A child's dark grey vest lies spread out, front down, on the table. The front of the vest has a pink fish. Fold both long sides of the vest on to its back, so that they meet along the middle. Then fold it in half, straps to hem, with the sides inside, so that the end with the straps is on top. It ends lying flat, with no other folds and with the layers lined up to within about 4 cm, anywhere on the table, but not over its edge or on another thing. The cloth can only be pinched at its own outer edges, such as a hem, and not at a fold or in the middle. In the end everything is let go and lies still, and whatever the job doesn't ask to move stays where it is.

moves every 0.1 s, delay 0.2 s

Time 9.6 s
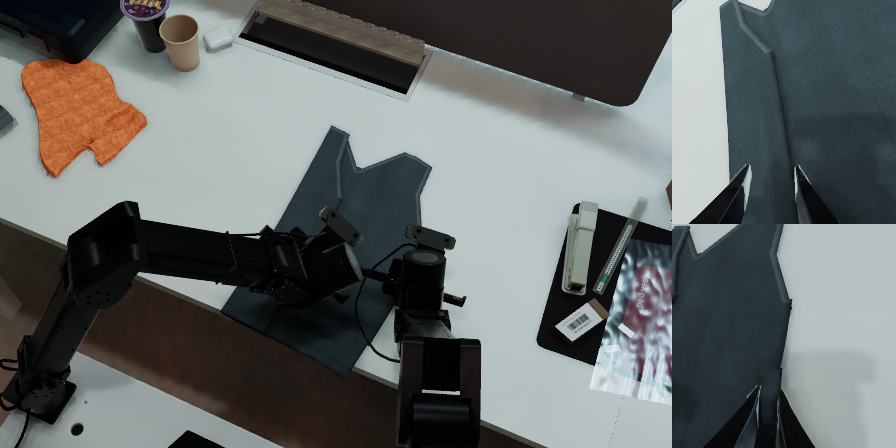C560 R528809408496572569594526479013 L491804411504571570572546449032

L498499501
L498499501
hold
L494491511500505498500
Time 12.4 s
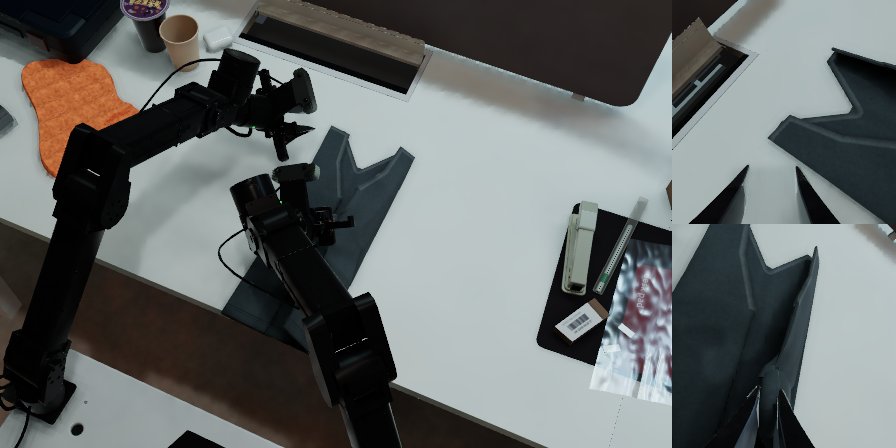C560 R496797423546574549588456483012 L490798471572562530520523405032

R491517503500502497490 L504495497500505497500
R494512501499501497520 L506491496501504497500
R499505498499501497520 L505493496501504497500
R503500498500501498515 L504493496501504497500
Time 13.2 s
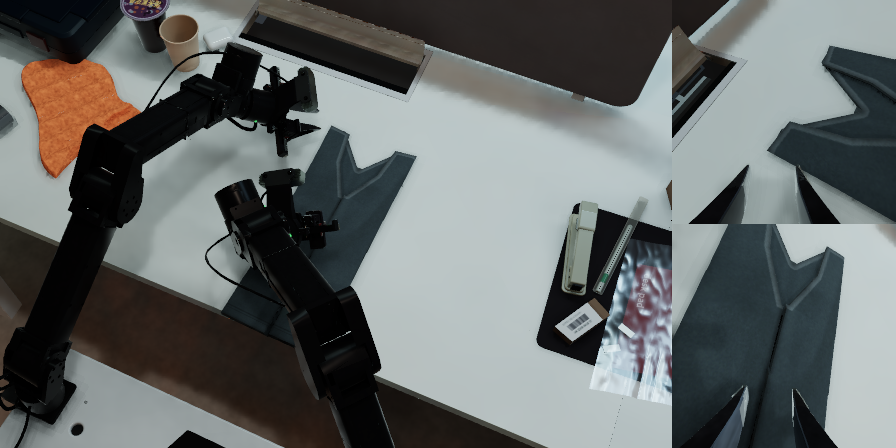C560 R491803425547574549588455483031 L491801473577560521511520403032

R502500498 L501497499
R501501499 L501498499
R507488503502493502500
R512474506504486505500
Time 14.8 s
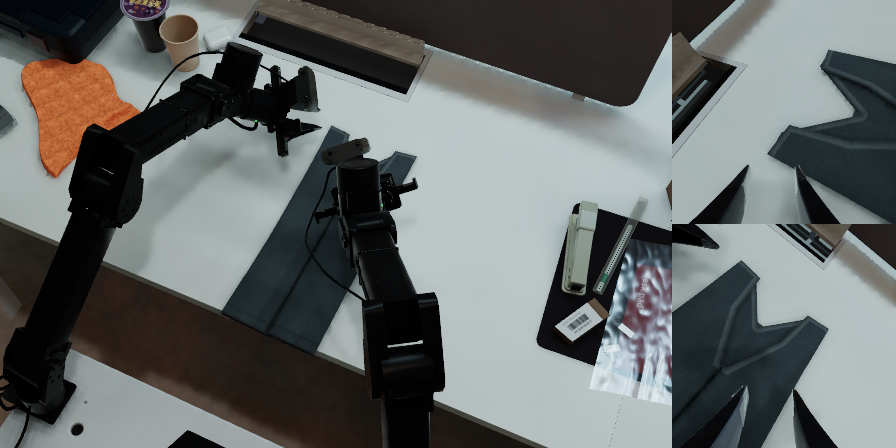C560 R514795441510570570594470516031 L492800473578559521510521403032

R512498522507484506500
R515499522506485505500
R511499523507484505500
R510501520506484505500
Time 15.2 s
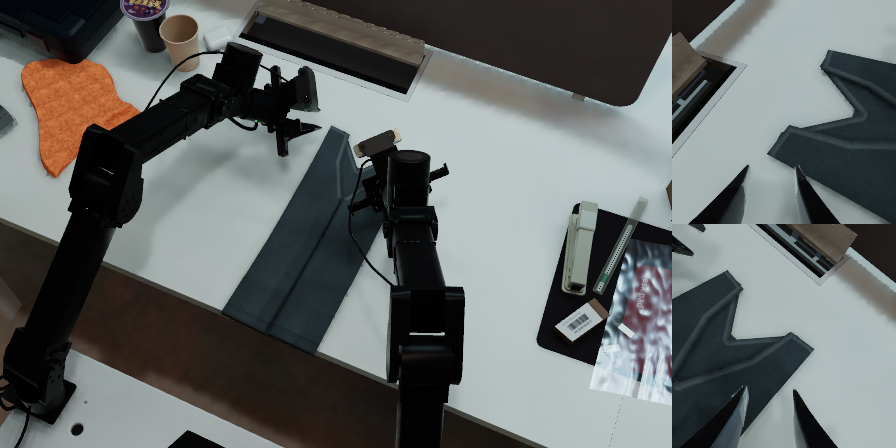C560 R522796449495567574592475529031 L492800473578559521510521403032

R506499512504489503500
R502499510504490503500
R498501511504489503500
R500504510503490503500
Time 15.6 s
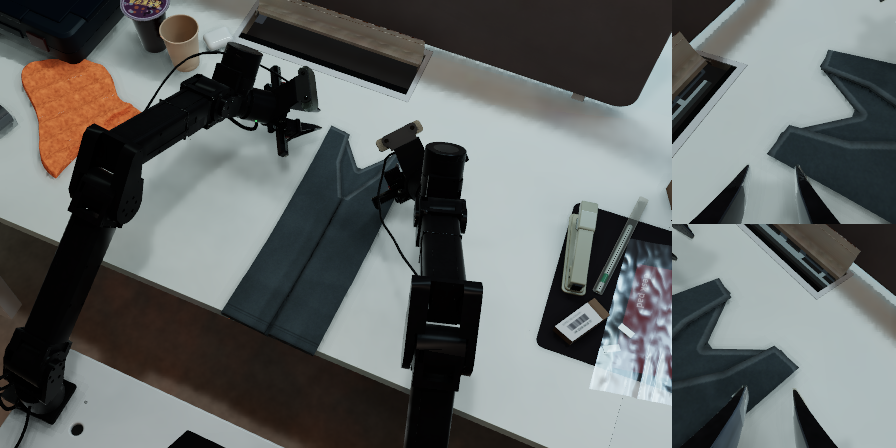C560 R528798455482563576589478539031 L492800473578559521510521403032

R502503507503492503500
R500500506503493503500
R498499507503493502500
R498500506503493502500
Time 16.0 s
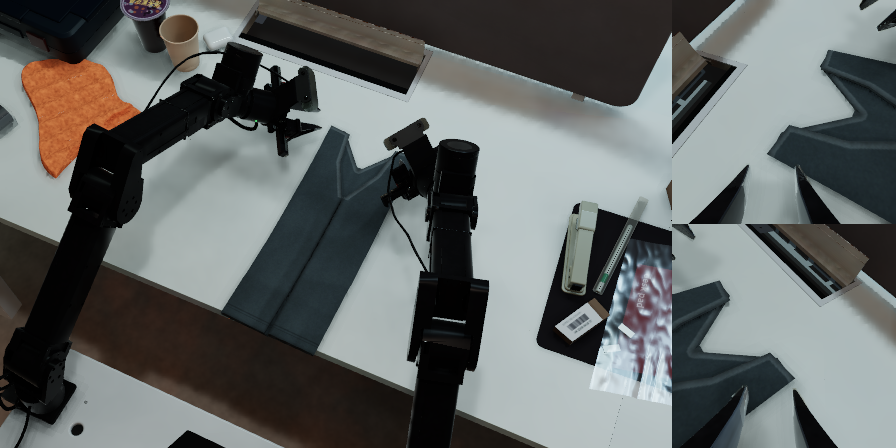C560 R530800459475560576587479545031 L492800473578559521510521403032

R499501505503493502500
R498500505503493502500
R497498503502495502500
R497496501502496501500
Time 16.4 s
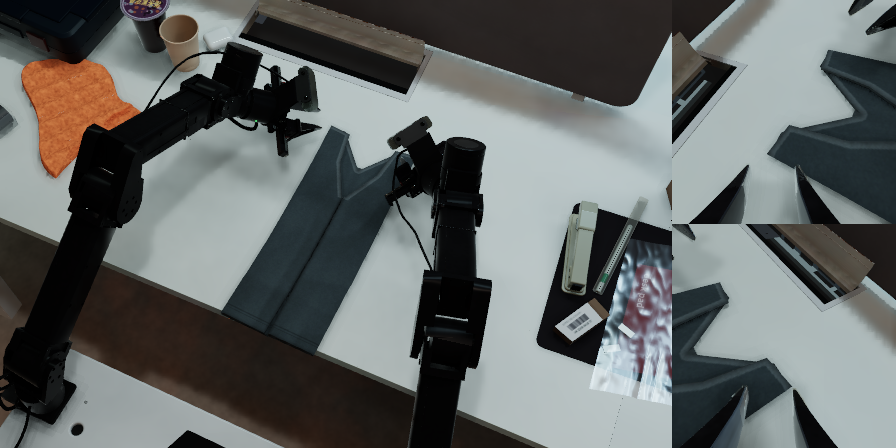C560 R530801461470559575585480549031 L492800473578559521510521403032

R495496500502496501500
R495496500502497501500
R495496500502497501500
R496496500502497501500
R496496501502497501500
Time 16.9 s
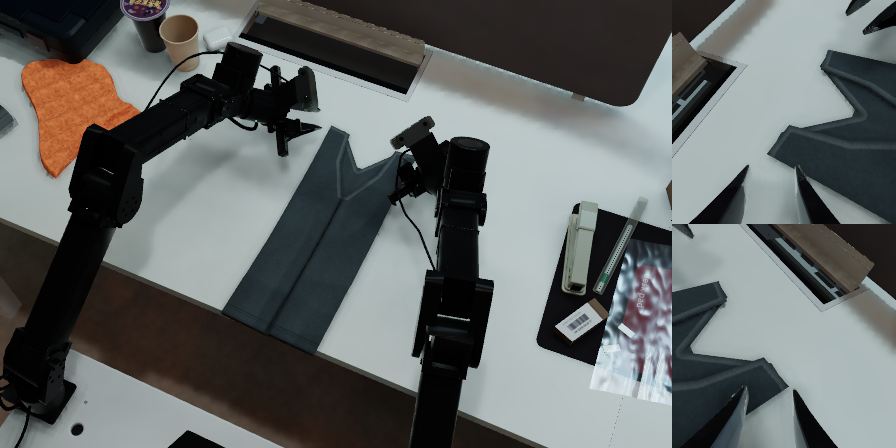C560 R531802461469558575584480550031 L492800473578559521510521403032

R498497501
R499498501
hold
hold
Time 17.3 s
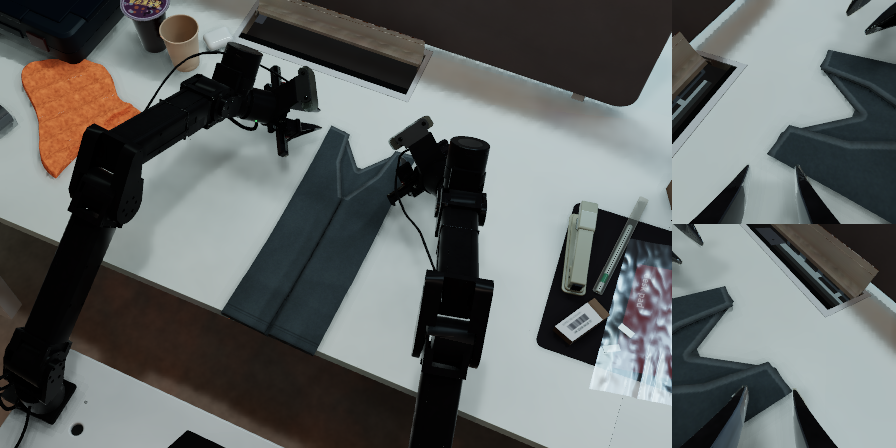C560 R529801461467557575583480552031 L492800473578559521510521403032

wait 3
R500506508 L509505503
R500510514 L518509504
R499513510 L516514502
R498514506 L511520500497499502500
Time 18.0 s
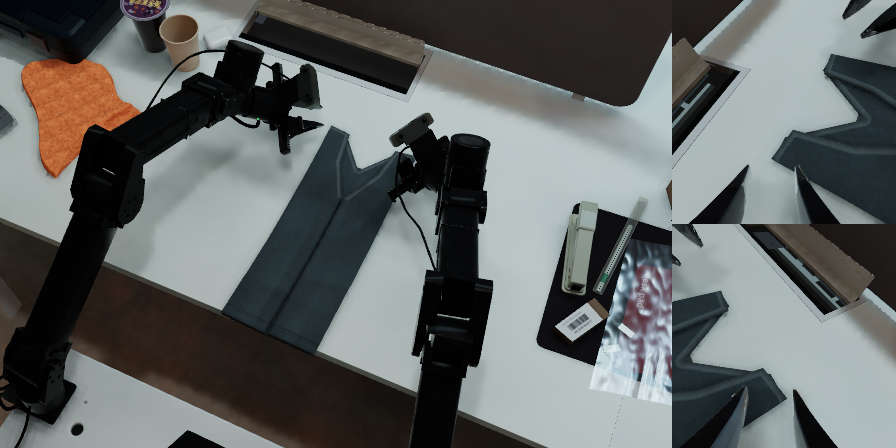C560 R530801464467555576583479552031 L494799474579558522510523403032

R498511506499499500500 L508517502498498501500
R498511505 L506516503
R498510503 L506514502
R498508502 L507511501
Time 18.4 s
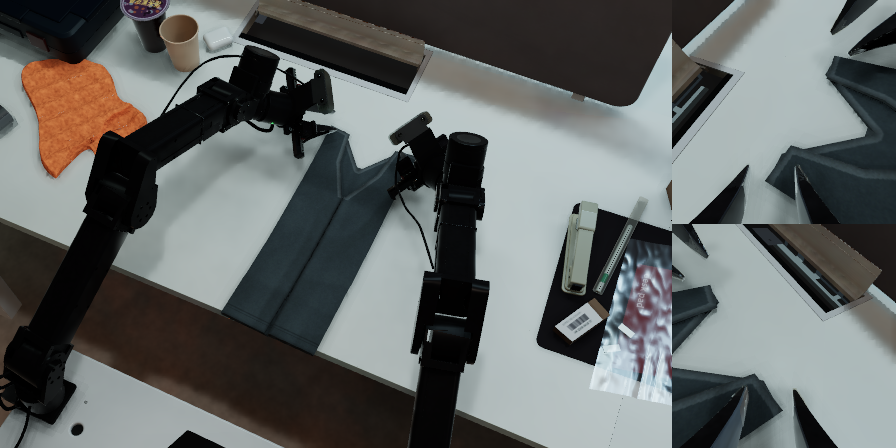C560 R530805467466556576583479552031 L499804474578558522511522403032

R498505501 L504508501
R497506500 L501510501
R497507499 L500512502
R498509499 L499514502
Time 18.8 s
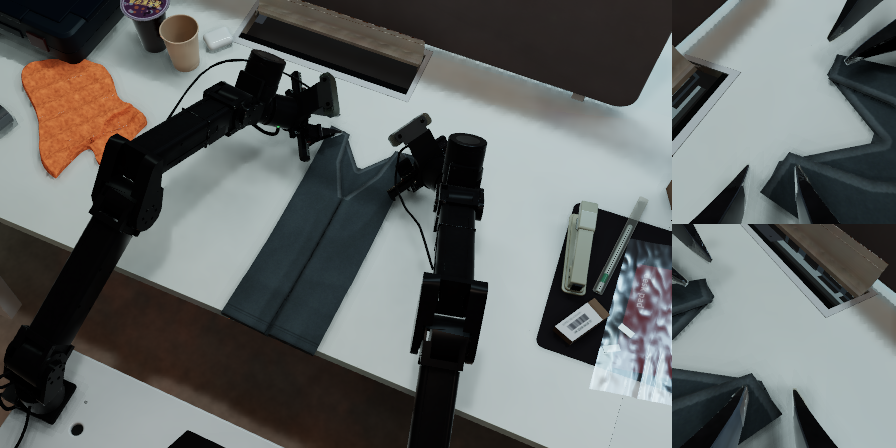C560 R530808468466556576583479552031 L501806475578558522511522403032

R499507500 L499512501
R498505499499500500469 L499508501499499501468
R498502499499500500469 L499508501499499501468
R499501500499500500483 L499508500498499501483
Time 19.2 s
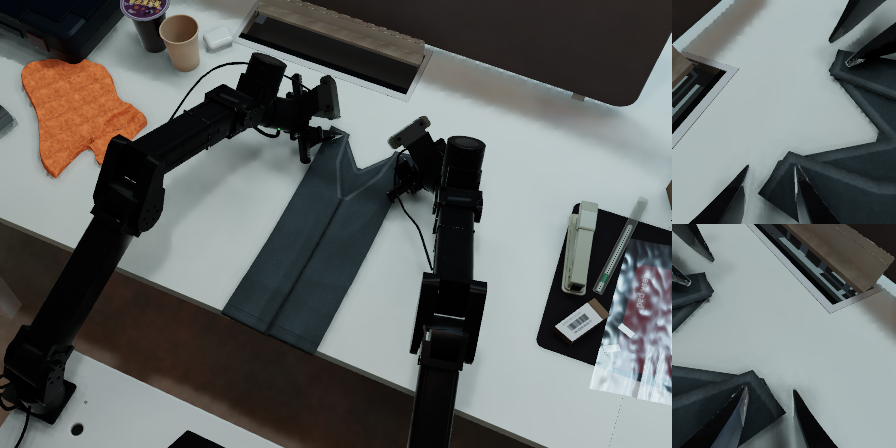C560 R529810468466556575583480553025 L501808475578558522511522403025

R499501500499500500484 L499507500
R499502499499500500484 L499507500
R499502499499500500484 L499506499
L499503500
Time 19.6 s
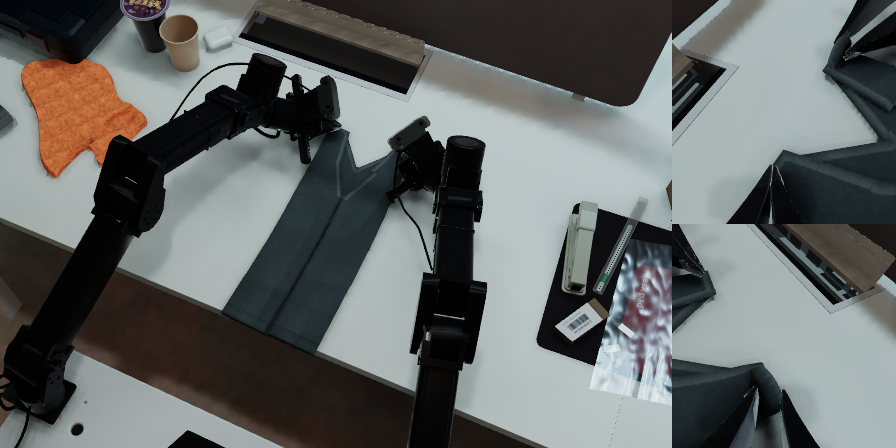C560 R529810468466556575583480553016 L501809475578559522511522403000

hold
hold
hold
hold
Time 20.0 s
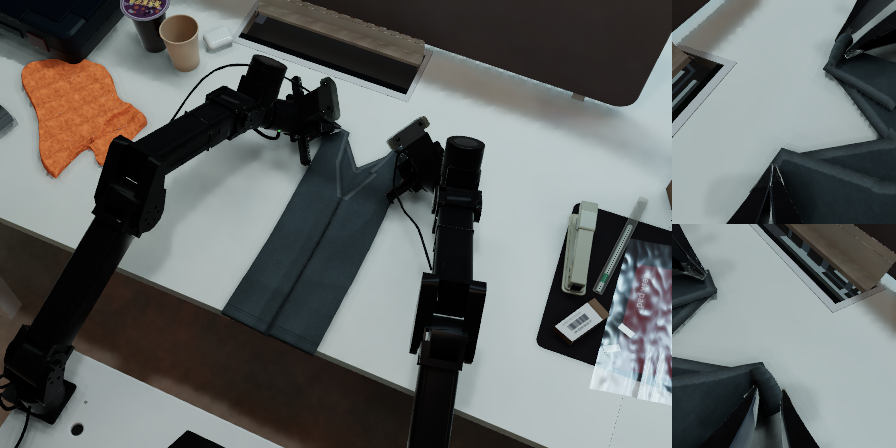C560 R529810468465557575582480553016 L501810475578559522511521403000

hold
hold
hold
hold
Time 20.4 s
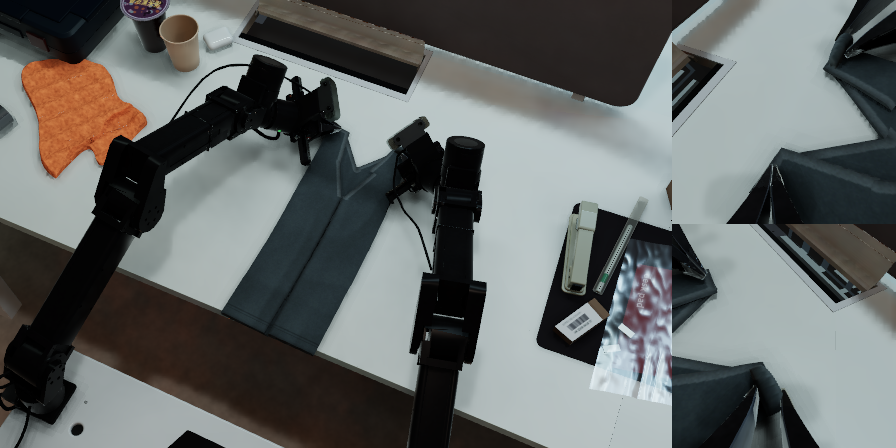C560 R529810468465557575582480553016 L501810475578559522511521403000

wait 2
L500495500500500500514
L500489500500500500507
L486482496501500500528
L471475492501500499524
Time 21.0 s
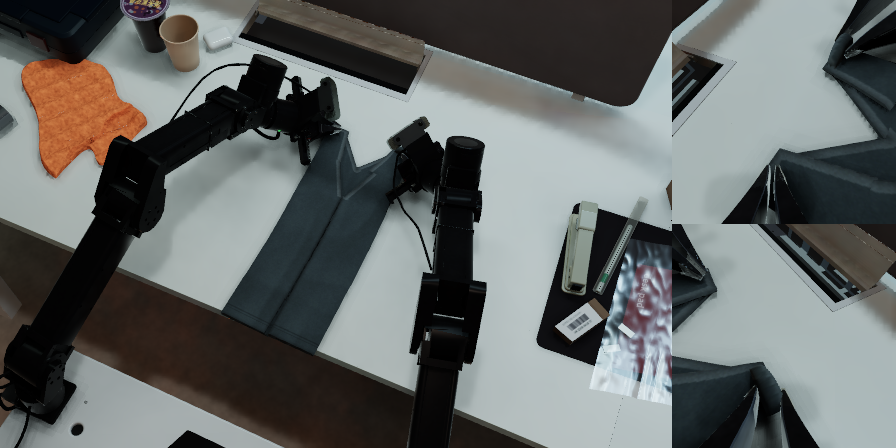C560 R529810468466557575583480553016 L501810475577560522511520403006

L478475498503500498514
L493482503504501497500
L502494498502502499500
L504497495
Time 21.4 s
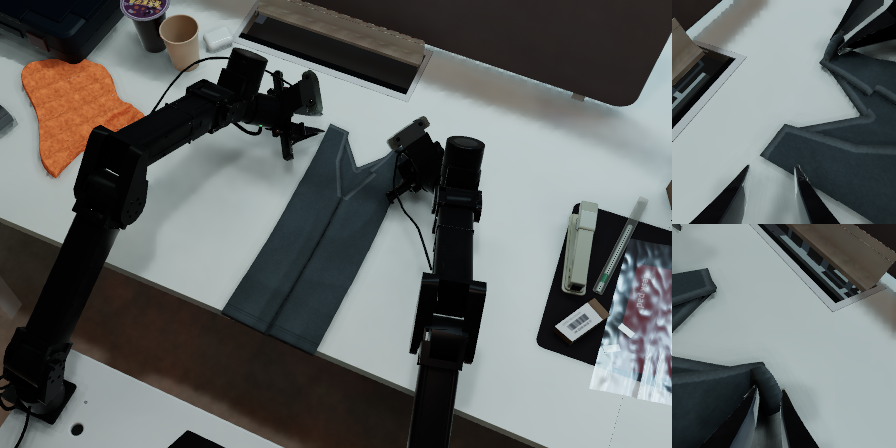C560 R529810468466557575583480553016 L493804474577560523513520403032

L502497497
L501497498
L501497498
L501497499
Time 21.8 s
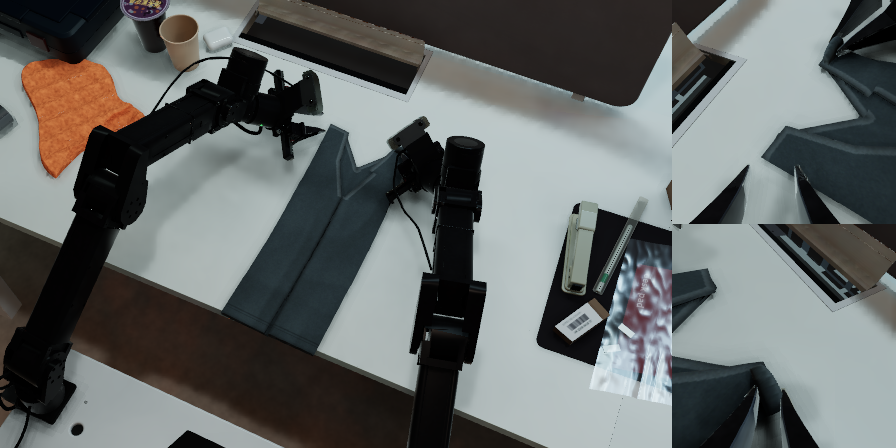C560 R529810468466557575583480553016 L493804473577560523512521403032

L501497499
L501497500
L501498500
hold
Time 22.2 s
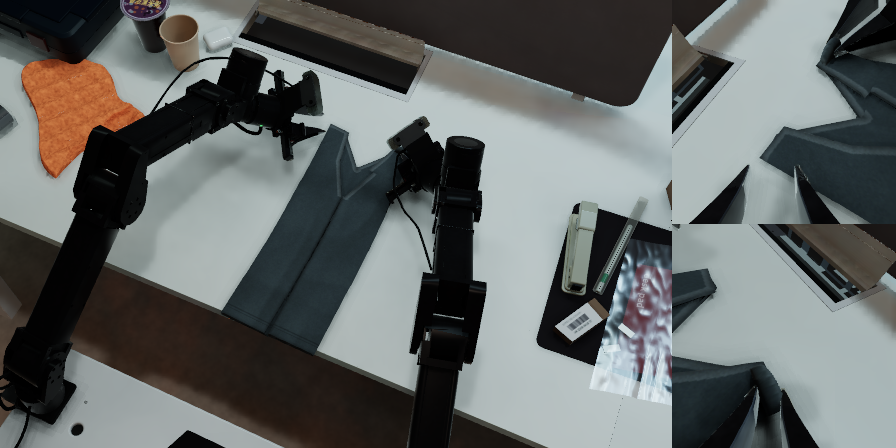C560 R529810468466557575583480553016 L493803473577559522512521403032

hold
L508503503
L515507506
L513512504
L507519502497499501500
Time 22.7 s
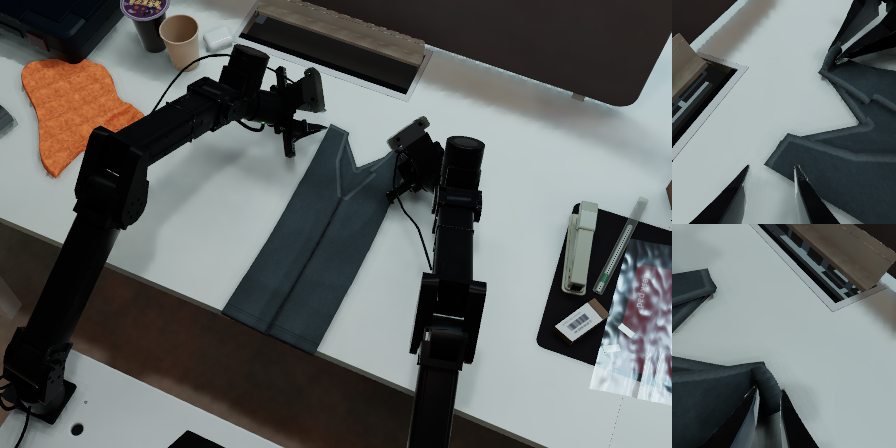C560 R529810468466557575583480553016 L496801474578558523511523403032

L504517505
L504515505
L503514504
L503512503
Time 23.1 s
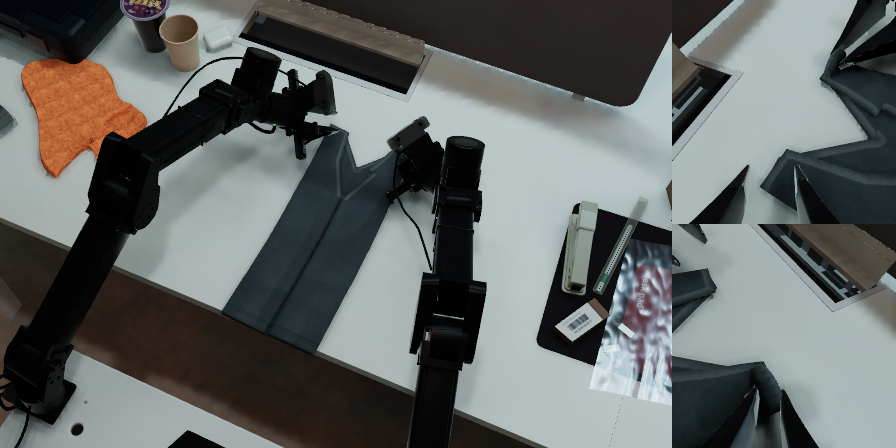C560 R529810468466557575583480553015 L500805475579558521510522403032

L501513502
L499514502
L498515502
L498513503
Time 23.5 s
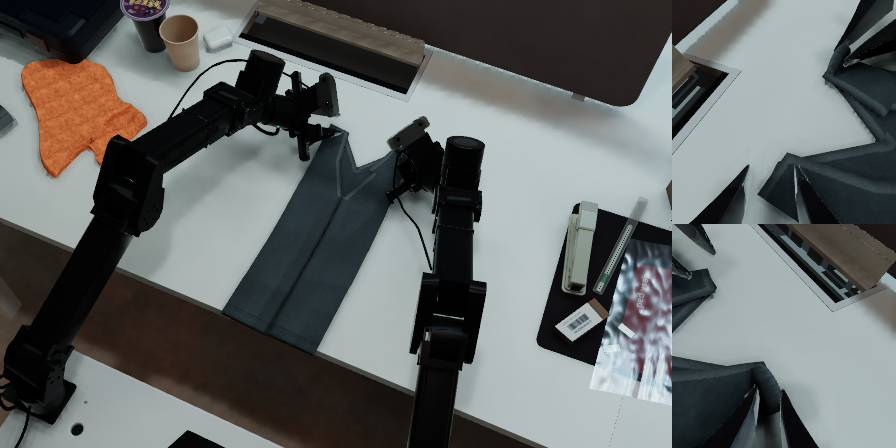C560 R529810468466557575583480553015 L501807475579558521510521403032

L498510503500498501469
L498509502499498501469
L498508502499498501484
L498507502499499501487
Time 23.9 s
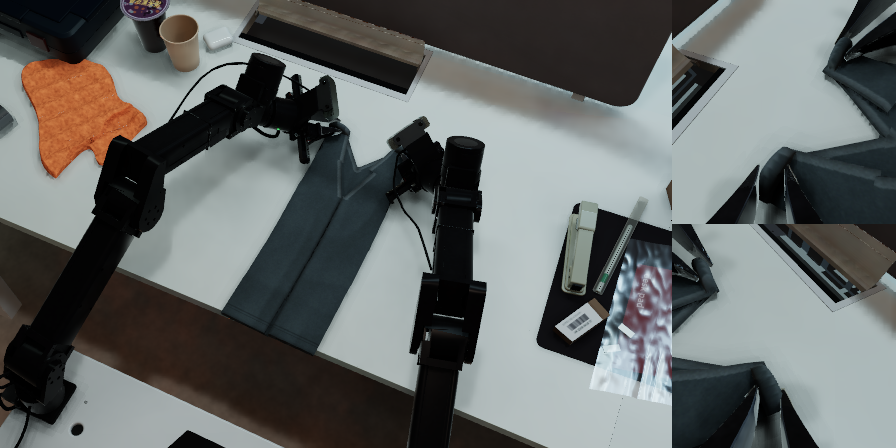C560 R529810468466557575583480553015 L501809475579558521511521403016

L498507502499499501487
L499506502500499501487
L499503501
L499503501
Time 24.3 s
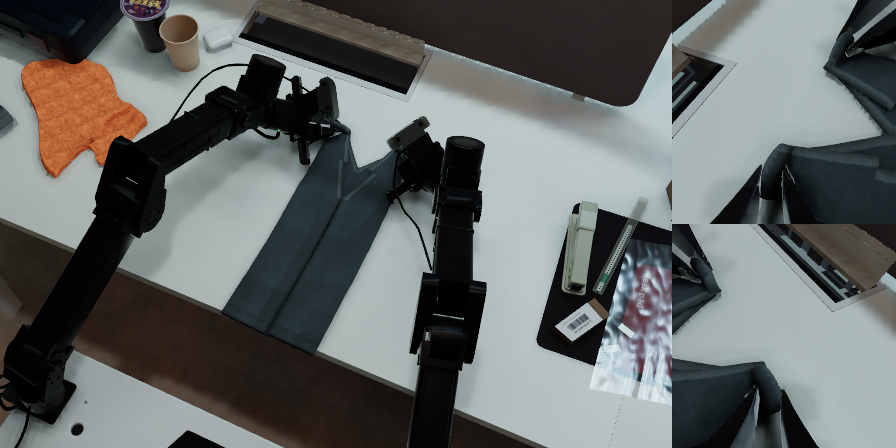C560 R529810468466557575583480553015 L501810475578558521511521403014

L499503501
L499502501
L499502500
L499502500
L499502500
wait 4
R499484499501500499490 L499483498
R498467498 L498465496501500500490
R497450496504500499490 L498447495503500498490
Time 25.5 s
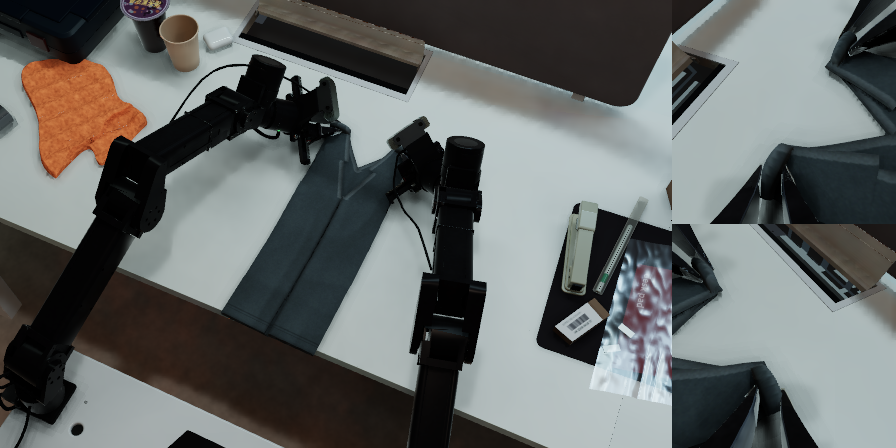C560 R529810468466557575583480553015 L501810476578559522511521403014

R496441496506499498490 L501434495506501496490
R496441496506500498490 L501433493506502495490
R496445494504500498490 L501438491505502496490
R495447492505500497490 L500439489506502496490
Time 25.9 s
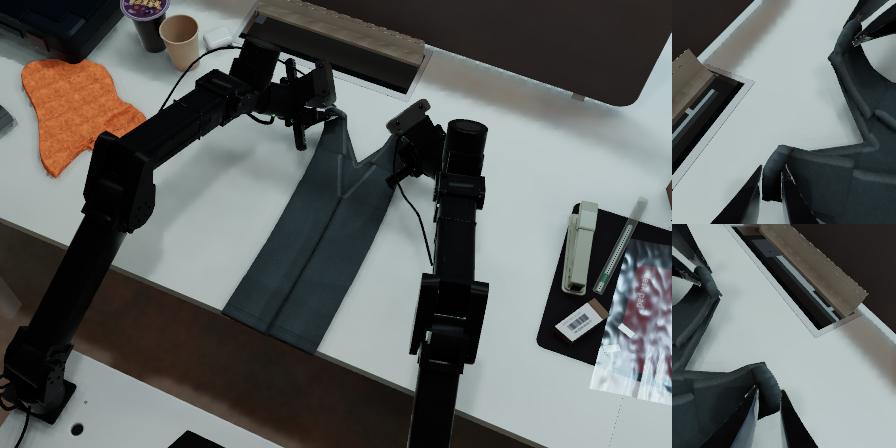C560 R528793467466554577582477552015 L499795475577558525513524404014

R495446490506500497490 L499437488507502495490
R494444489507500497490 L498435486508502494490
R493445488507500497490 L497437485509502495490
R492447486507500496490 L496439482509502495490
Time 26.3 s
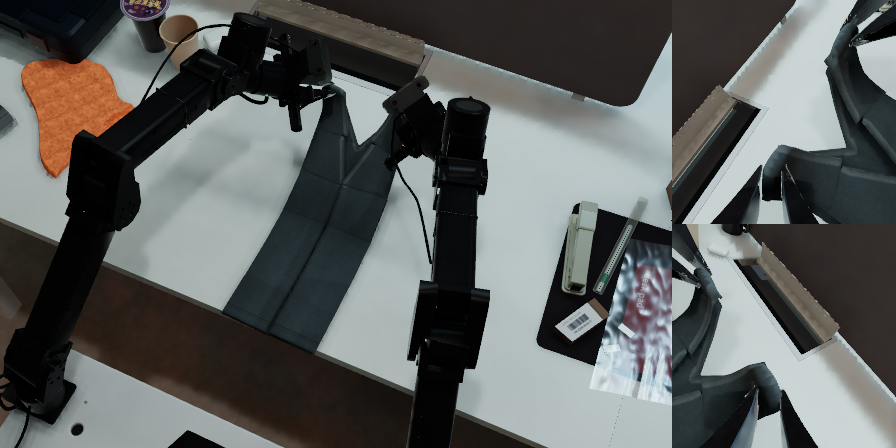C560 R526773464468550580581471551015 L498775471579554528514529405014

R491448484508500496490 L495440479509502495490
R495467489505500497490 L498459486507502496490
R499485496 L501478494505501497490
L502491498502501498490
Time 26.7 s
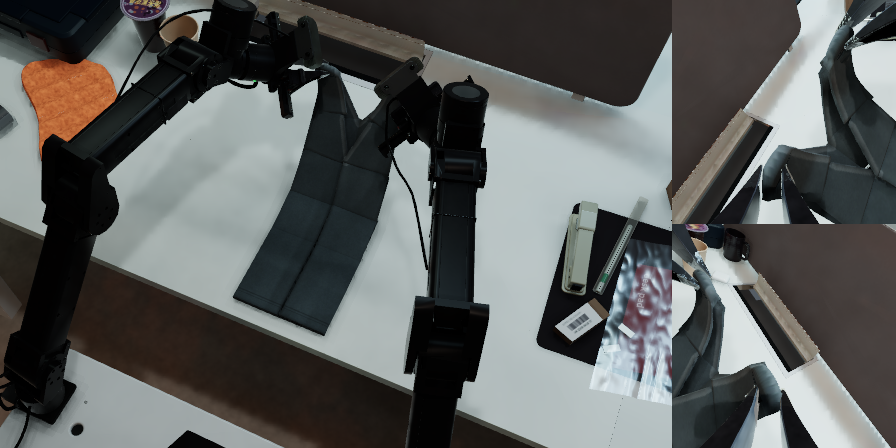C560 R523754459470544584579463548015 L495757466581549532515537408014

L502490498502502498490
L502487498503502497490
L502488498502502497490
L502489498502502497490
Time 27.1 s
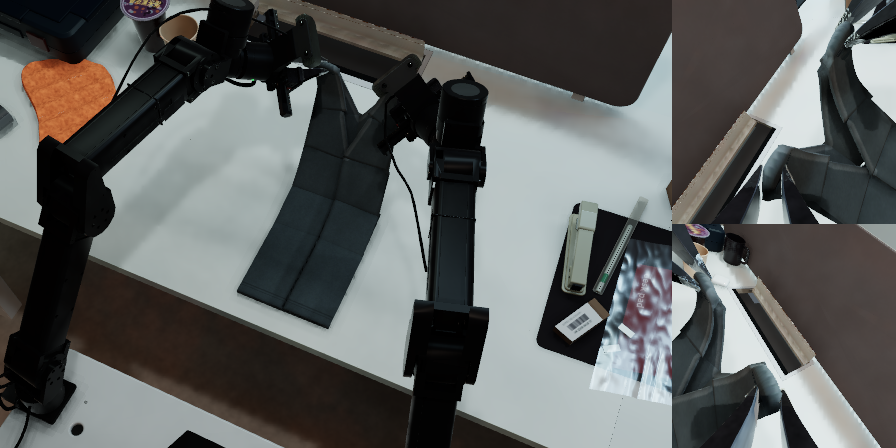C560 R523752459470544585579461548015 L495756465581548533515538409013

L502491498
L501493499
L500496500
hold
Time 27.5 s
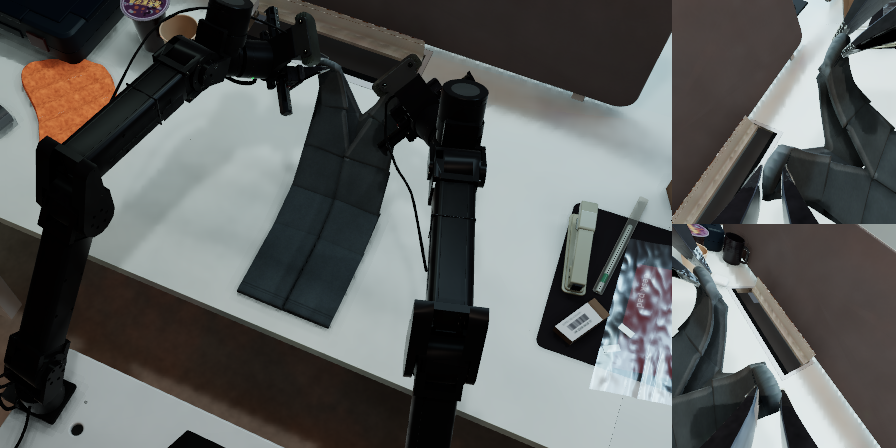C560 R523752459470544585579461548015 L496754465583546533514539409013

hold
hold
hold
hold
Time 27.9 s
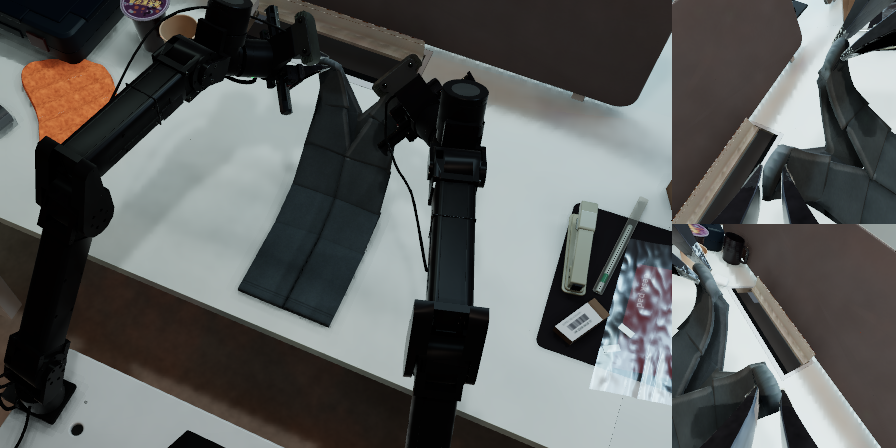C560 R523753459470544585579461548015 L496753465583546532514539409013

R494504487 L495505487
R488510474 L489510474
R488506478 L491508477
R487501478 L491506477
R487504473 L487509473
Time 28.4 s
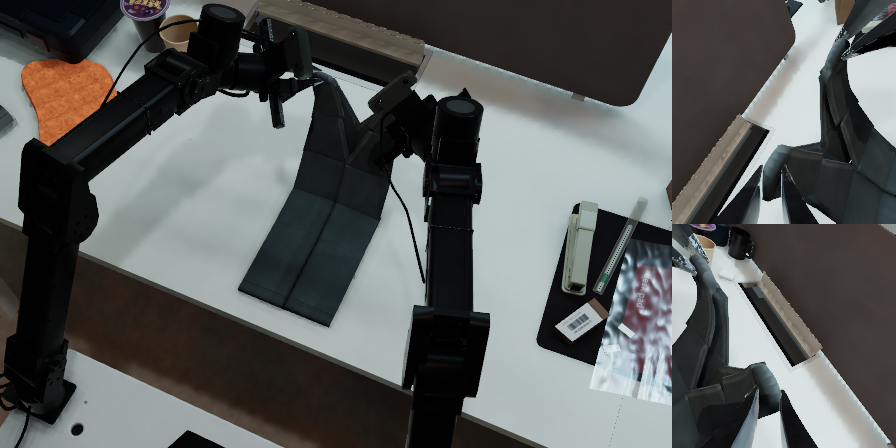C560 R521756452470545584579461548015 L493755458583546532514539409013

R486504474 L488508474
R485503474 L488506474
R485504470 L487508471
R486503473 L488507473
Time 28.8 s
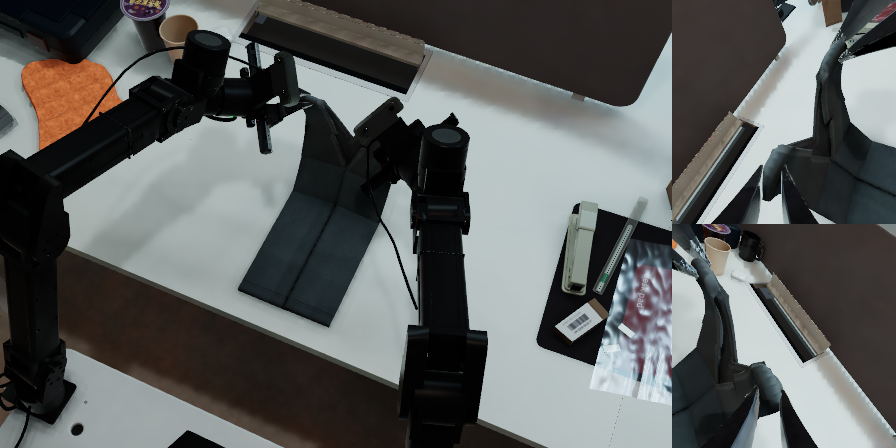C560 R516757442470544585578460548015 L488757448584545532513539409013

R486503474 L488508473500498501490
R486506471 L486510471
R486507473 L487510474
R487508474 L487512474
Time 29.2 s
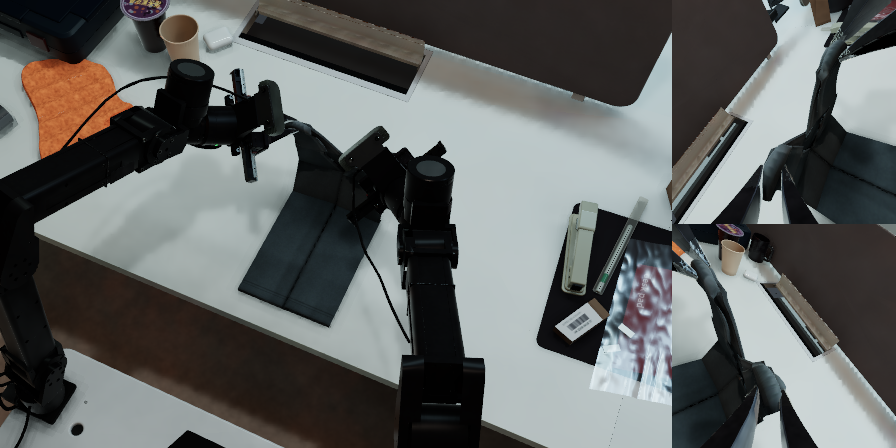C560 R511758430471544585578460548015 L483758436583545532514540409013

R486511471500499501490 L486515472
R487511474 L488515475
R487513476 L489517476499498501490
R487517474 L487521474499497501490
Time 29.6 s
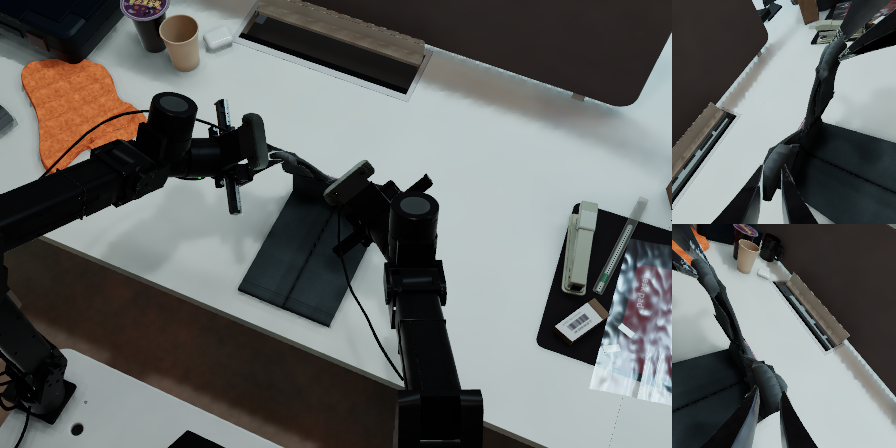C560 R506761418470543585578460548015 L478761424583545533514540410013

R488517477 L489520477
R489518478 L489522479
R489521477 L489526478
R490521480 L490525480
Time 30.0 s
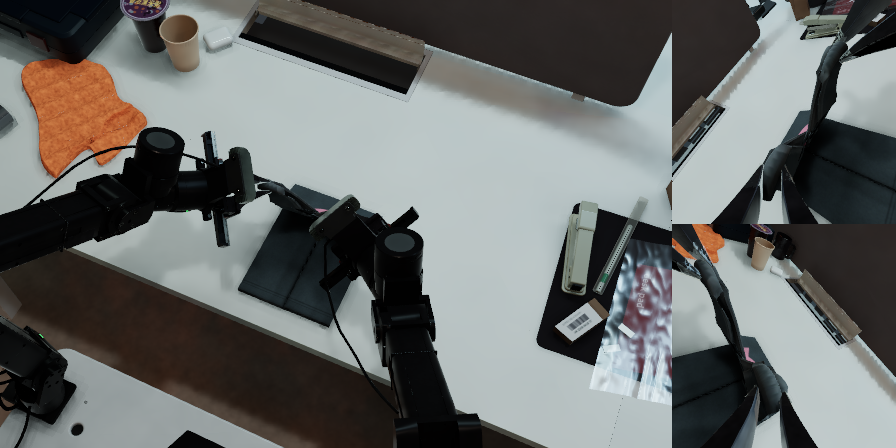C560 R501767408469543585577460549015 L473767414583545534515541410013

R490522482 L490526482
R490526481 L490529482
R491525483 L491528484
R492524484500500501490 L492528485
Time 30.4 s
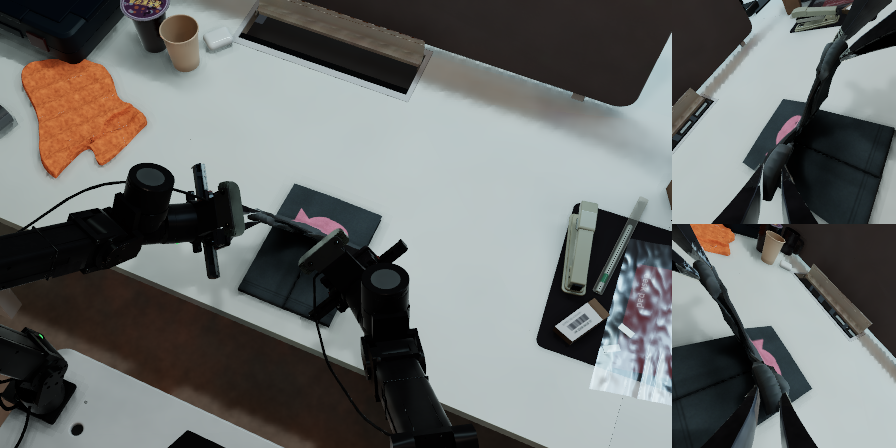C560 R497776399469543585577460549015 L469776405583545534515540410013

R491526485 L492530485500497500490
R492528485 L492530486
R494524488 L493525489
R495519491 L494521492
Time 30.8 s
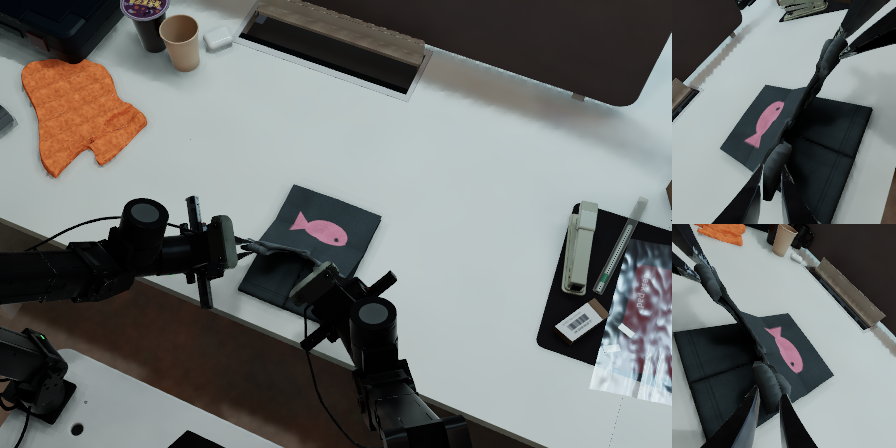C560 R494786392469543585577460549015 L466786398583545534515541410013

R495516493 L495519493
R496514494 L496516495
R498510496 L497513496
R498510497 L497512498
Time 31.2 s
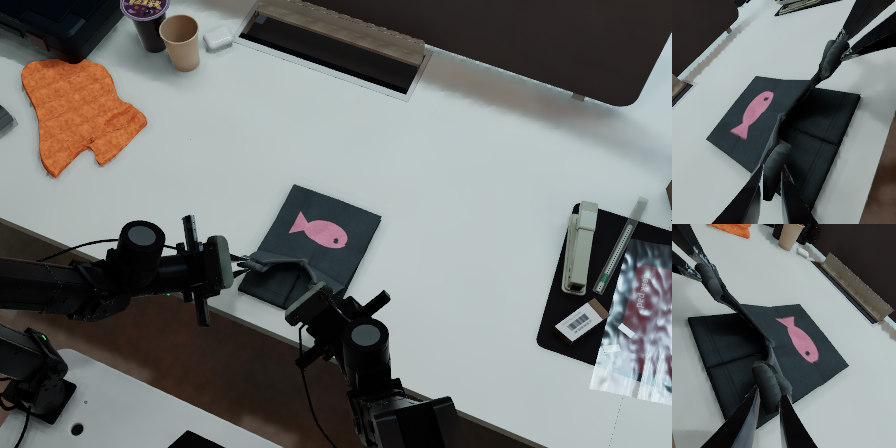C560 R492792389469542585577460549015 L465792394583544535516541410013

R498510497 L496513498
R498512496 L496514497
R498511496 L497513497
R498512496 L497513497
